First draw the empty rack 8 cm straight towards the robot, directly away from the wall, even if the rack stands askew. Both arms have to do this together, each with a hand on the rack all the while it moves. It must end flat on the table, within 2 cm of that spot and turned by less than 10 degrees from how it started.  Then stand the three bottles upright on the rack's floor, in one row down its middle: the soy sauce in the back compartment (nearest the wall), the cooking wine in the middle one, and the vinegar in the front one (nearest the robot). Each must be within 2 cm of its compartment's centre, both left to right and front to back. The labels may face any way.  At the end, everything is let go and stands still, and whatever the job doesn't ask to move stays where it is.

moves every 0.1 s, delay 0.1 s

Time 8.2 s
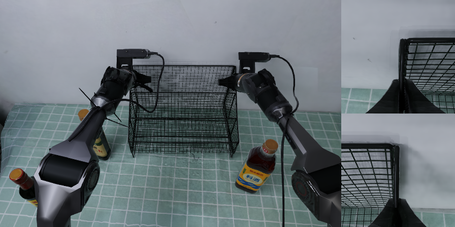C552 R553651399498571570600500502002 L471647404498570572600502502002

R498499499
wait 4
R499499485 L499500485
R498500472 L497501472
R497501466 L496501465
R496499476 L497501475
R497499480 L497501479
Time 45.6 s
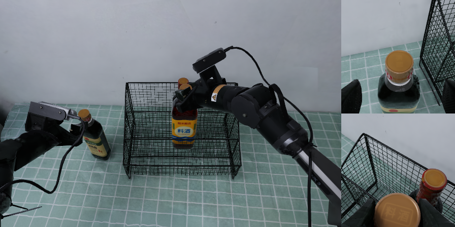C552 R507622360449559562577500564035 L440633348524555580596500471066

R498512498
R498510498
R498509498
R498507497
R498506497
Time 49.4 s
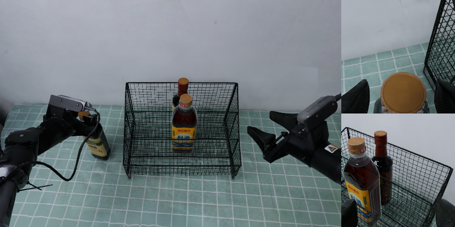C552 R551617331448537577581495558065 L444642360524556579596501471053

R504524485491497501500
R502523486492496500500
R501523487492496500500
R500523488491496501500
R499523488491496501500
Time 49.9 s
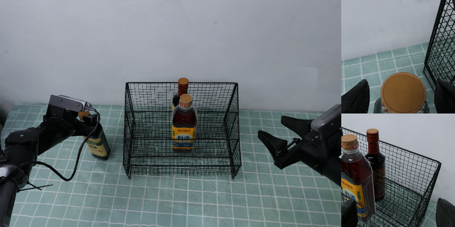C552 R556617329451536579583494555065 L444642360524556579596501471053

R498523488491496501500
R496523490491495501500
R493523491491494501500
R492523492491494501500
R491523492491494501500
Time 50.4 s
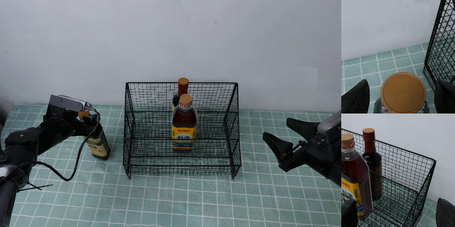C552 R558617327452535580584495553065 L444642360524556579596501471053

R491523492491494501500
R491523493490494501500
R492519494492495500500
R494514496494496500500
R497509498496498500500
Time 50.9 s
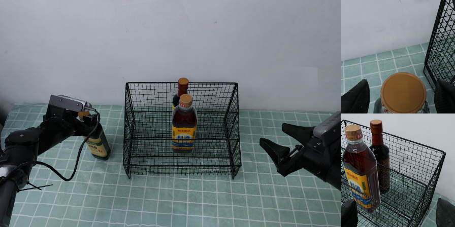C552 R556620326448539576582498557065 L444642360524556579596501471053

R498505499
R500502500
hold
hold
hold
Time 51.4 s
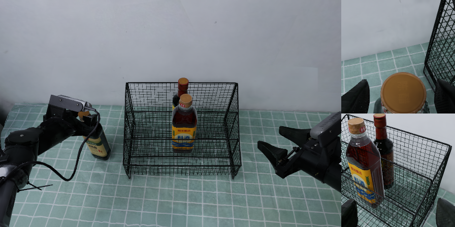C552 R556622325447541574581500558065 L444642360524556579596501471053

hold
L500500500500500500460
L500500500500500500460
L500500500500500500462
L500500500500500500469
L500500500500500500469
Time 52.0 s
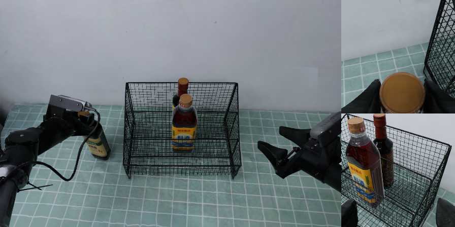C552 R556622325447541574582500558065 L444642360524556579596501471033

L500500500500500500469
L500488500
L500475500
L499454500
L500434501
L501419501504500499490
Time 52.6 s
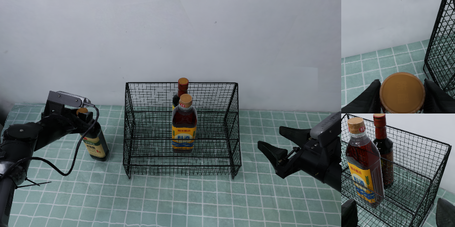C552 R556622325447541574582500558065 L444638360524559577595500470032

L501414499505499500490
L499414498505498500490
L497415497505497500490
L497417497505497500490
L496420499504497500490
